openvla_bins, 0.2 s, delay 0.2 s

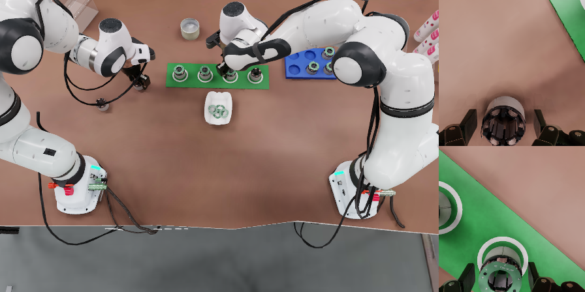R 48 -319 1263, -1 31 95, 76 -62 21, 63. L -344 -269 1256, -1 31 95, 83 54 -17, 64. Camera 1142, 1 -31 -95

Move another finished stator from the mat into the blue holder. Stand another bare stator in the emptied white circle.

128 128 128 128 128 128 189 128 128 128 128 128 128 190
